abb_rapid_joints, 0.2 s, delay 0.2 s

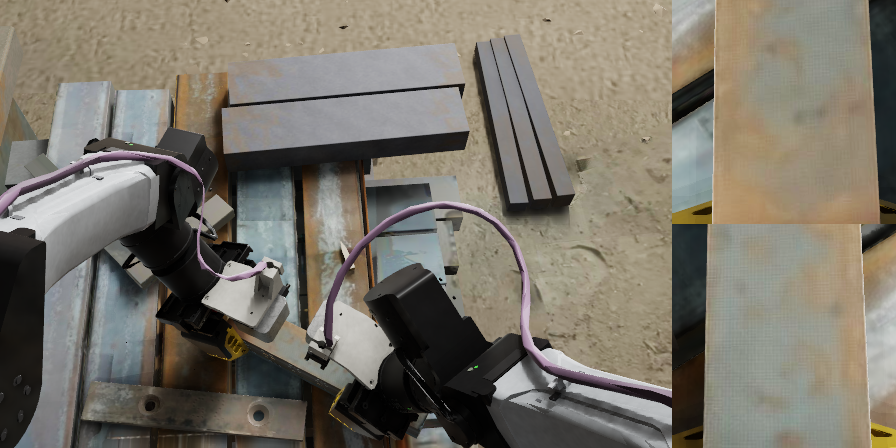R joints 39 102 48 -5 -13 -21, 277 -8 13, 24 48 -84, 89 -45 0, 39. L joints -14 125 85 -58 32 106, 335 107 13, -25 -48 -84, -89 46 0, 39. Camera 48 9 735, 50 1 -86, 1 -100 0
T_ROB_R: MoveAbsJ [39.0,102.4,48.0,-5.3,-12.9,-20.6], vmax, fine, tool0;
T_ROB_R: g_MoveTo 39.3;
T_ROB_L: MoveAbsJ [-14.0,125.3,85.1,-58.2,31.8,105.6], vmax, fine, tool0;
T_ROB_L: g_MoveTo 39.2;

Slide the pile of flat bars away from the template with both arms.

T_ROB_R: MoveAbsJ [37.1,108.8,57.2,-11.4,-16.0,-27.3], vmax, fine, tool0;
T_ROB_R: g_MoveTo 33.3;
T_ROB_L: MoveAbsJ [-11.4,125.9,85.9,-57.8,31.0,102.9], vmax, fine, tool0;
T_ROB_L: g_MoveTo 33.2;
